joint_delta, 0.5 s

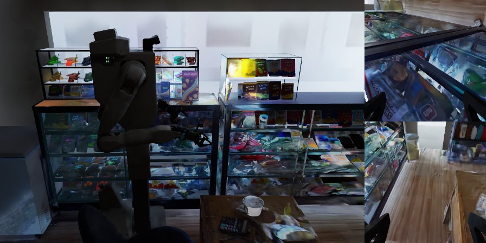R joints 30 -4 -2 126 -3 -26 0, 452 -240 -79, 94 1 -34, 1 -100 1, 89. L joints -39 -3 6 -136 -89 -7 48, 352 248 -100, 75 1 -66, -66 1 -75, 89. Camera 62 -1807 640, 13 93 -34, 99 -14 0

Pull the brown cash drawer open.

R533443480475526542520500 L499501503500503498499500
